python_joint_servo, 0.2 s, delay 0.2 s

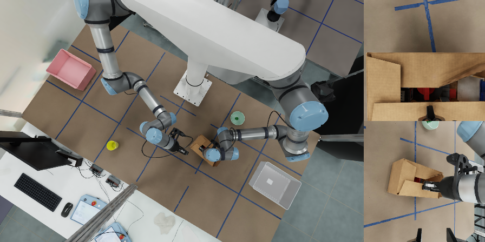R joints 38 -22 73 -57 127 267, 502 207 340, 1 64 -77, 0 77 64, 42. L joints -44 -102 -112 -95 -118 133, 443 357 134, 4 0 -100, 17 98 0, 0. Camera 445 151 1362, -10 -6 -99, -50 87 0
right.servo_j([0.669, -0.390, 1.280, -0.994, 2.223, 4.651])
right.gripper.move(0.042)
left.servo_j([-0.776, -1.788, -1.957, -1.652, -2.062, 2.320])
left.gripper.move(0.000)

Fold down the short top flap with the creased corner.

right.gripper.move(0.043)
left.servo_j([-0.791, -1.784, -2.005, -1.601, -2.072, 2.333])
